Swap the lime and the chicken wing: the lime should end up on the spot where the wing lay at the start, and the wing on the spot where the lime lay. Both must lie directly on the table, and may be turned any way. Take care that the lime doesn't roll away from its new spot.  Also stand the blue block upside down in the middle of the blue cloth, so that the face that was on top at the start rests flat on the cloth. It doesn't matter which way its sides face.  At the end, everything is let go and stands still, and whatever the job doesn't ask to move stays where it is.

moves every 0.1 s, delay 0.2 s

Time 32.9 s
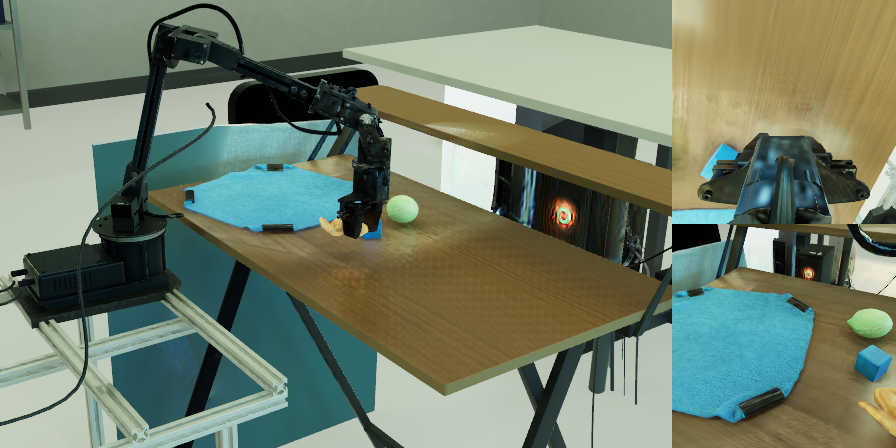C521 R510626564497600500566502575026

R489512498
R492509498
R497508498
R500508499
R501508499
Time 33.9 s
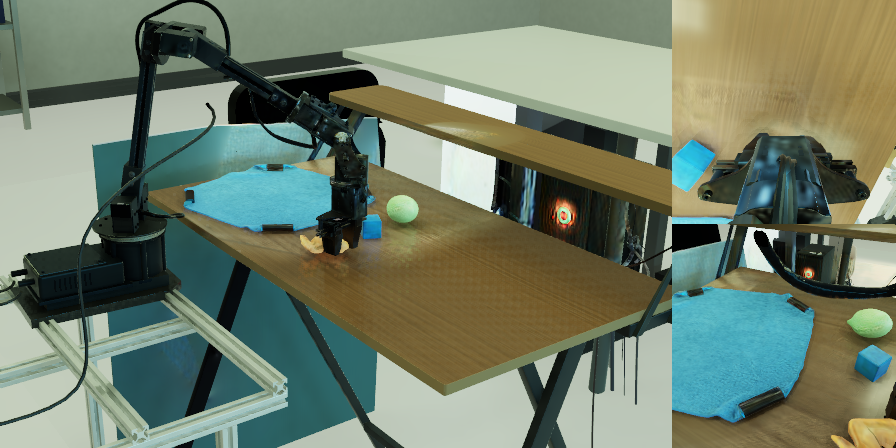C521 R505633563500600500566500575026

R501503499
R501502499
R501502499
R501503499
R501502499
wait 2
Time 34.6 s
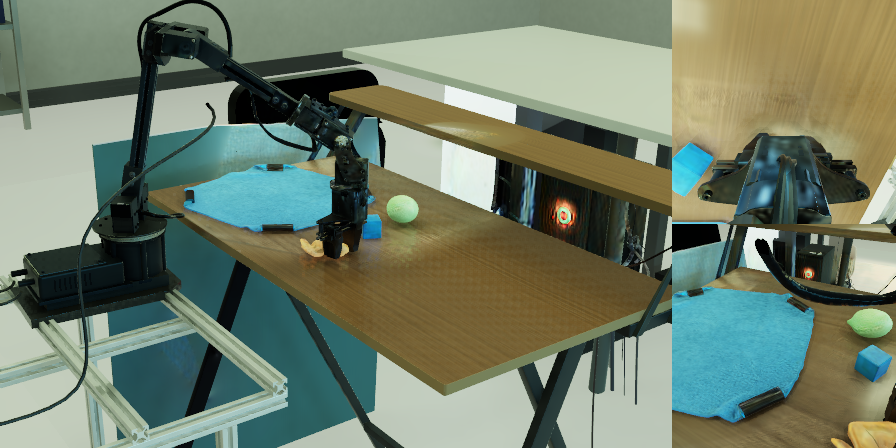C521 R505633563500600500566500575026

hold
R500500500500500500516
R500500500500500500516
R500500500500500500511
hold
hold
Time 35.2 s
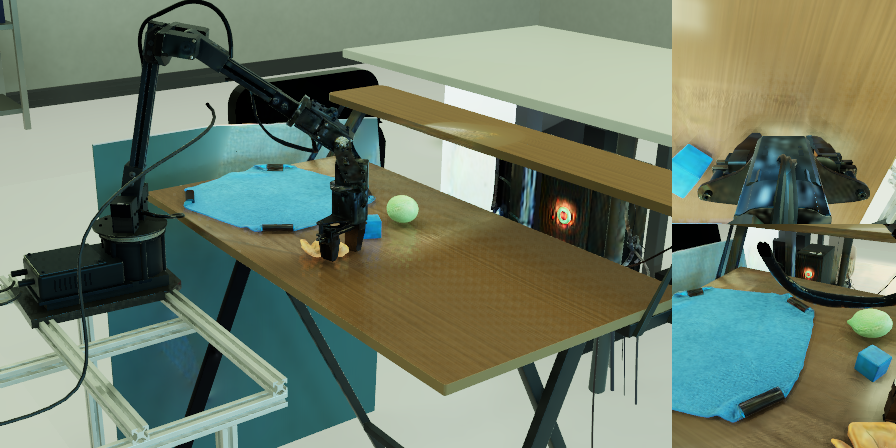C521 R505634563500600500566500575041

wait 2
R502484500
R502468500
R502472502506505503506
R506478504511511503506
R506485506513514506500
R509486508513513506500
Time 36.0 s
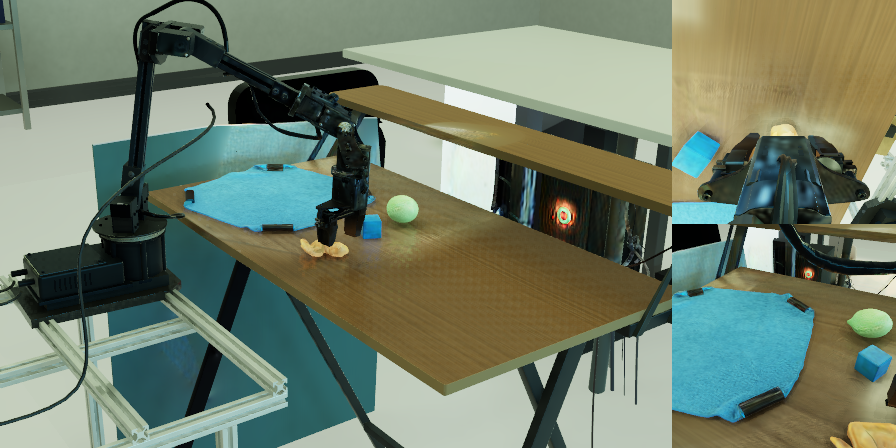C521 R505626564494600508570499571046

R511490510513513507500
R511494512514513508500
R512495513514513507500
R511497513513513508500
R512498512513513508500
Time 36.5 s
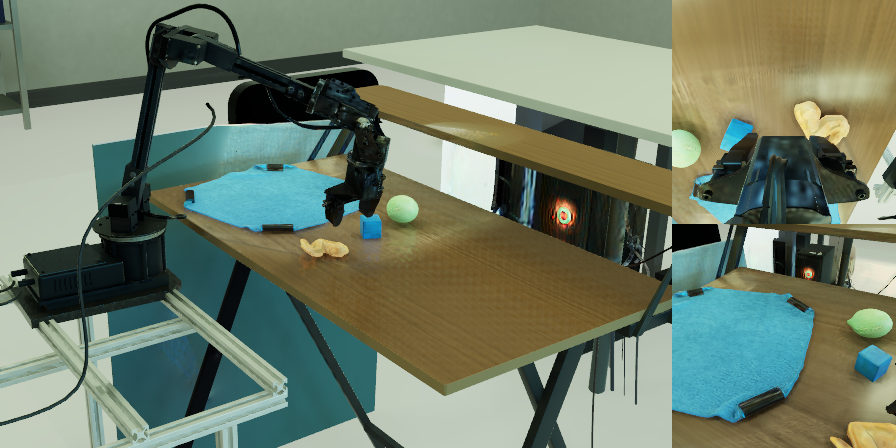C521 R509621570487593534585493552046

R512499513514513508500
R507499507508507504500
R506499506507506504500
R508497508509508505500
R508499508508507505500
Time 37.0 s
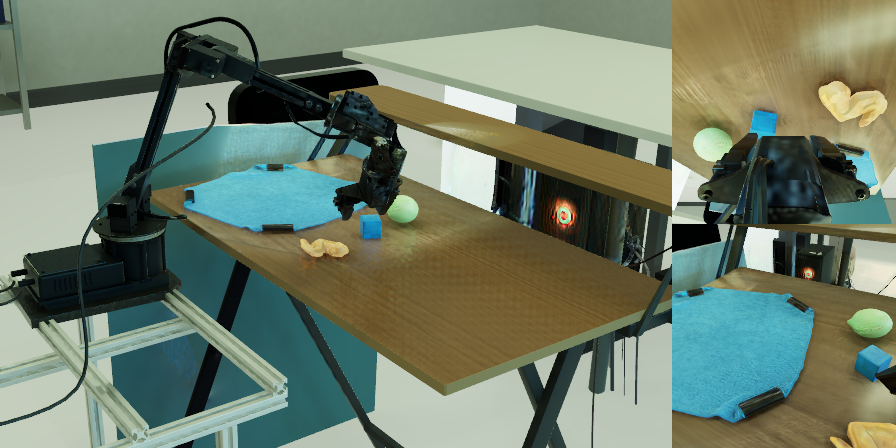C521 R513621576485583553594495534046

R505499504505505503500
R504499504505504502500
R505499505506506503500
R505501505507506504500
R505501506507506504500
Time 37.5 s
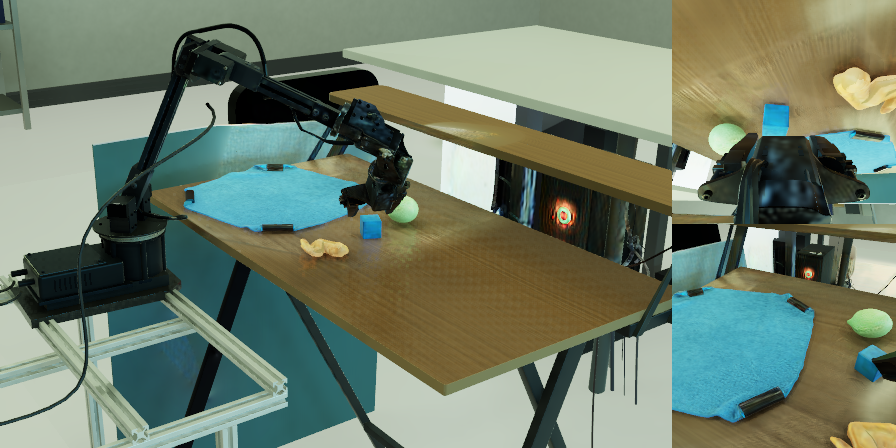C521 R515622579486576563597498524046

R504501504505504503500
R503499501502502501500
R502497501
R502497501
R501497501
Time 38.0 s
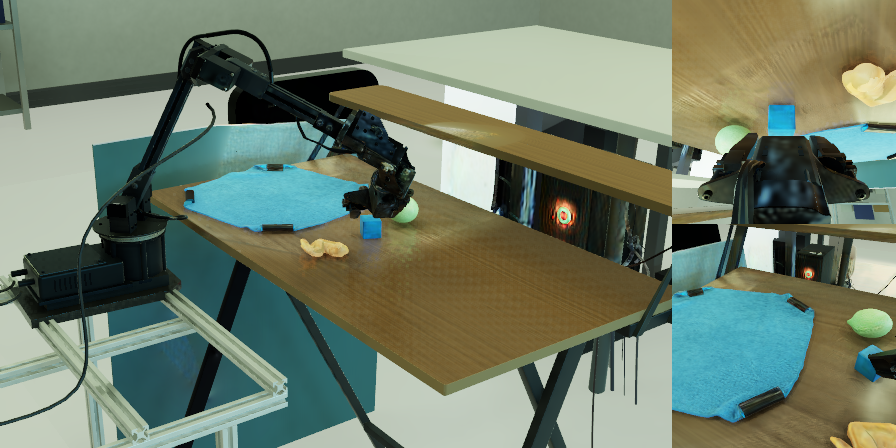C521 R516623580487572568598500519046

R502497500
R502497501
R501498501
hold
hold
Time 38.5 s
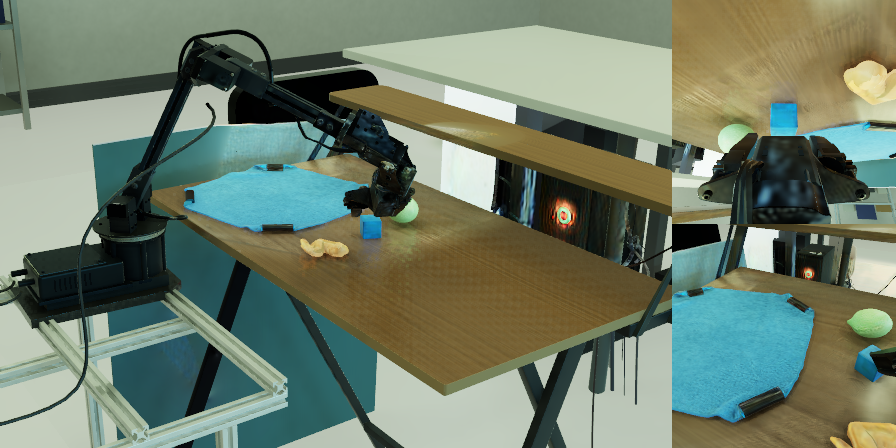C521 R517623580487571569598500518046

R497509507
R495519514
R496522513
R496522510
R497517507
R497513504
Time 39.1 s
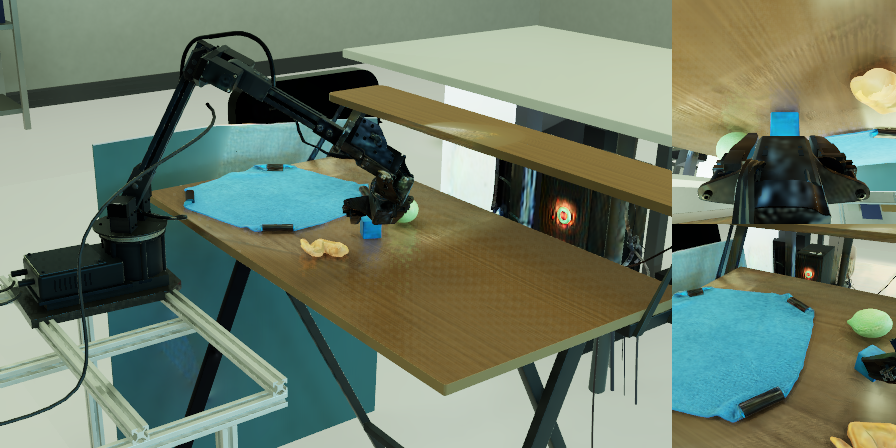C521 R517628583489571569599500516046

R497508503500499500470
R497505503500499500470
R498504502500500500483
R498503502500500500489
R498504502500499501489
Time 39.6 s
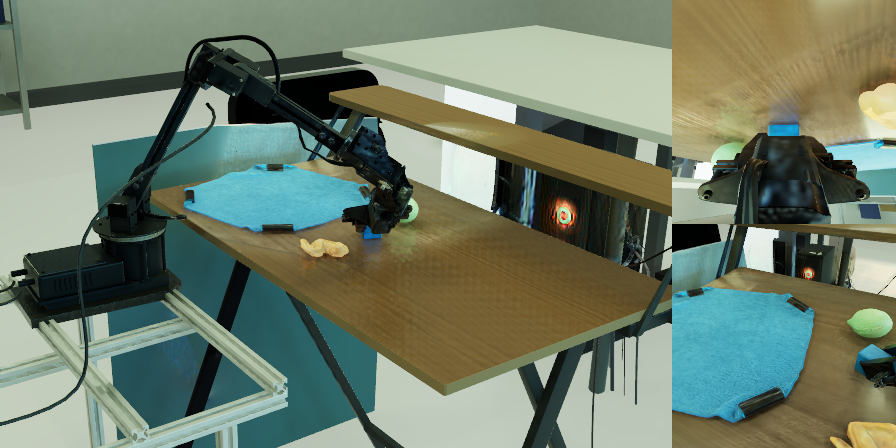C521 R517630583489571570599500516028

R498504502500499500489
R499494501
R500485500
R498481502491500499490
R495481505483499498490
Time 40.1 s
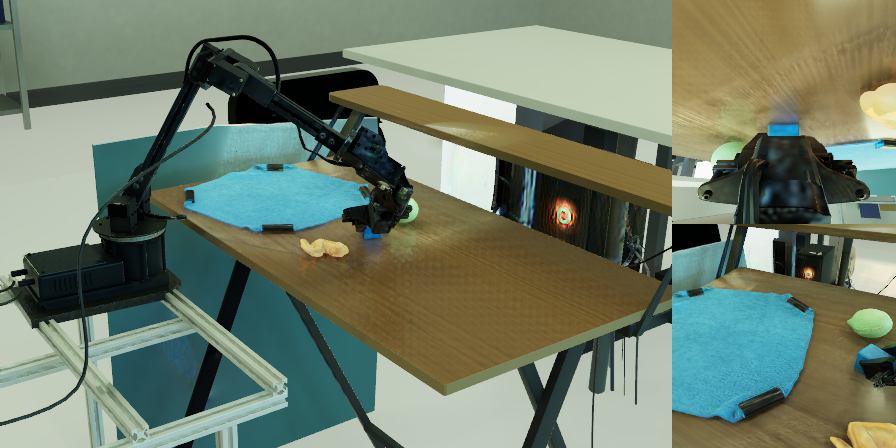C521 R516630584488571569599501516028

R496484505489498496490
R498492504497499497490
R499498499
R500498498
R500499498
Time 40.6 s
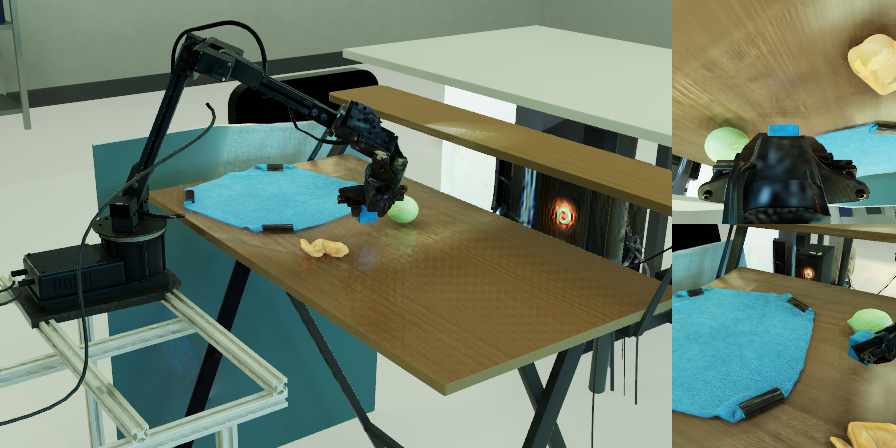C521 R515625586488579560598501518028

R501498498
R501498498
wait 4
R494493506492499499490
R489484512484500498490
R484483522482499496490
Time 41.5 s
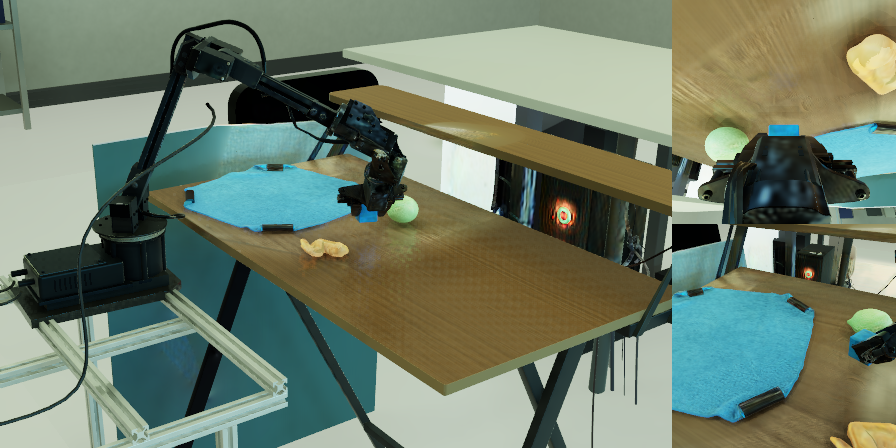C521 R514625585489582556599502516028

R481488529483497495490
R479493529483496496490
R478495529483497497490
R478497529483497497490
R478498529483496496490
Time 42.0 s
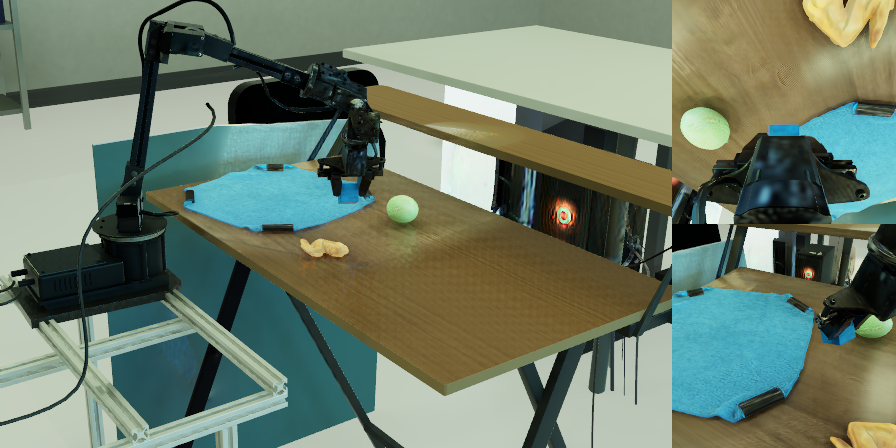C521 R506620595494597524599502514028

R478499529482496496490
R477499530483496497490
R477501529483496498490
R476503529482497499490
R477503529481497499490
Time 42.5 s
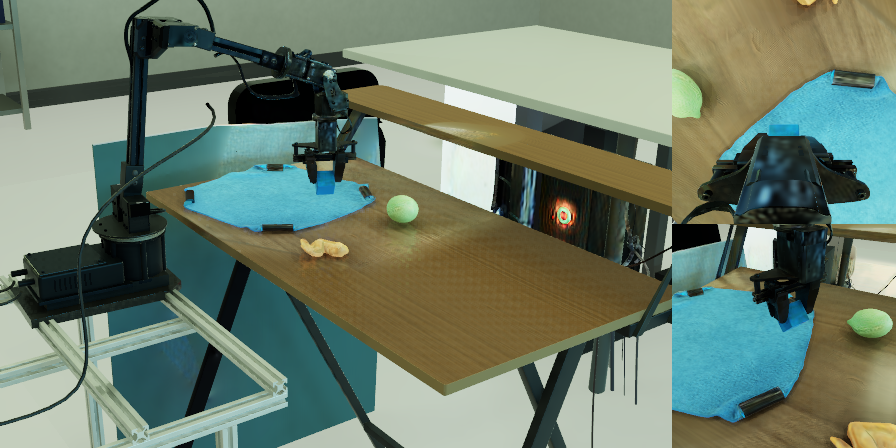C521 R496619606502600492599499514028

R478501530482496498490
R478502529482496498490
R478503528481497498490
R478507528481497498490
R479509526483497498490
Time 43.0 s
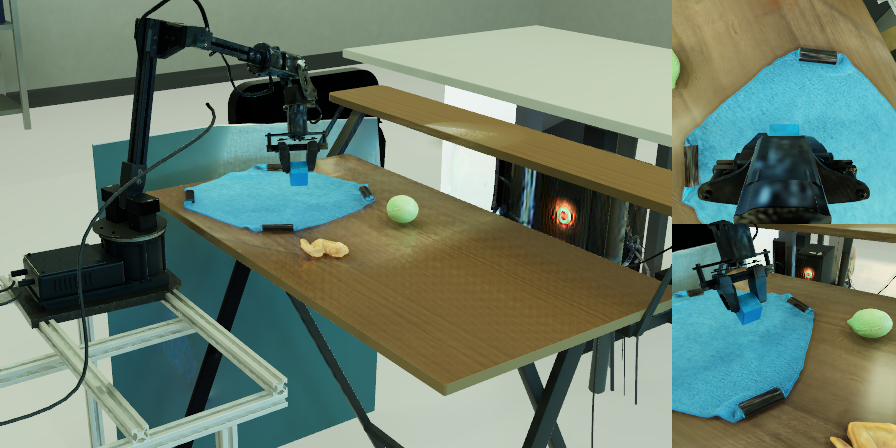C521 R485619619507590456599499514028

R486508517489498499490
R490510512490499500490
R492511510489500499490
R493512510490499499490
R492510509492499500490
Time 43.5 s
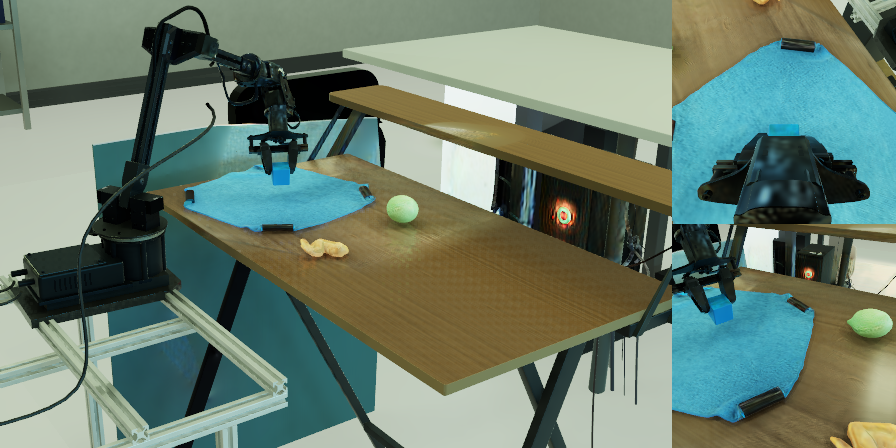C521 R480623625509579440599500515028

R495506506495499500490
R498505504496499500490
R499506502497500500490
R499508502497500499490
R499508501496500499490
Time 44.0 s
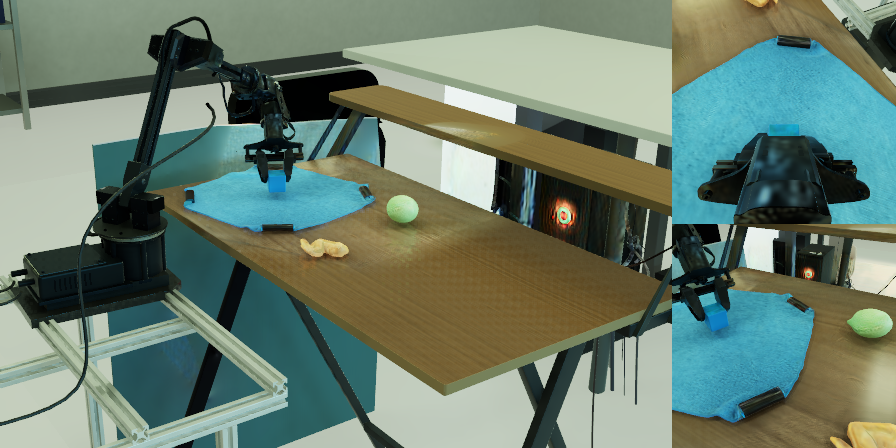C521 R478626627510574433599501516028

R498508502497500500490
R498506502
R500502501
R500502502
R499501502
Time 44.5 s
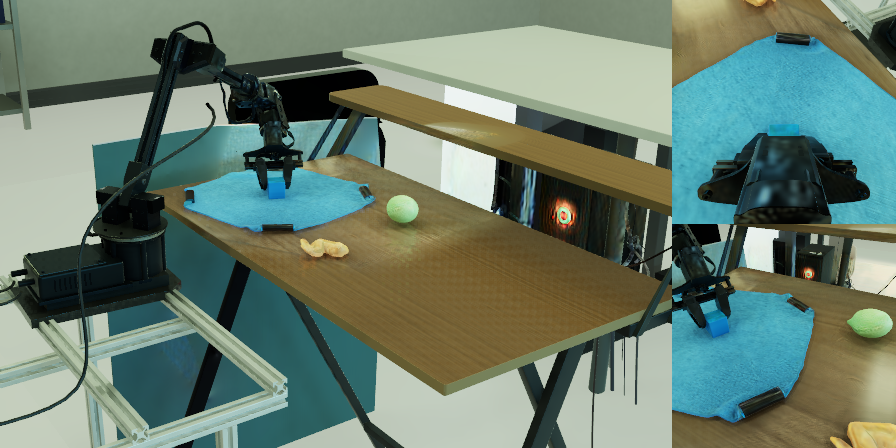C521 R478629627511572431599500516028

R499501501
R499501502
R499501502
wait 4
R500501501500500500517
R500501500499500500517
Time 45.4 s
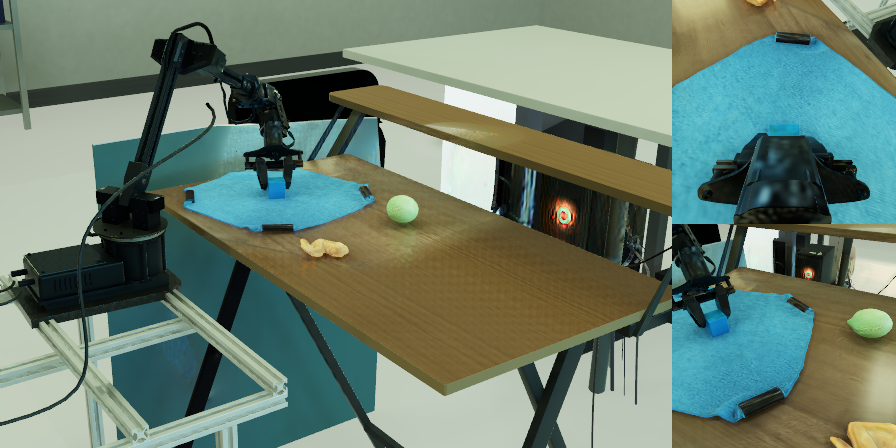C521 R478629628511571431599500516028

R499501500499500500512
hold
hold
hold
hold
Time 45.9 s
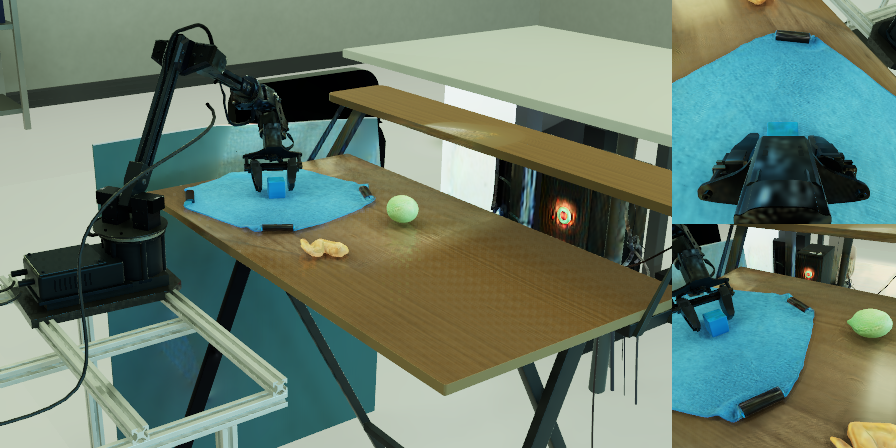C521 R478630628511571430599501516044

R501495498508500501500
R503491497516500503500
R503492496520500504500
R501495496521500504500
R501498495519501504500
R500498496519501504500
R501499496520500504500
